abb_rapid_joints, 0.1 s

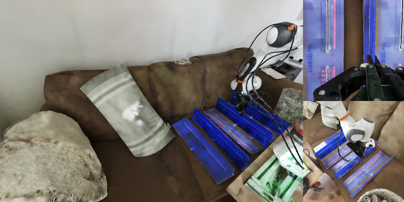R joints -29 58 -8 -106 -7 148 -22, 371 -347 151, -35 0 -94, 11 99 -4, 4. Camera 2 738 883, 68 -44 -59, -51 -86 5
MoveAbsJ [-29.5,57.9,-8.4,-105.9,-7.3,147.6,-22.0], vmax, fine, tool0;
g_MoveTo 4.1;

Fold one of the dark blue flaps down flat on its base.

MoveAbsJ [-29.7,57.7,-8.3,-106.5,-7.2,148.4,-22.1], vmax, fine, tool0;
g_MoveTo 0.0;
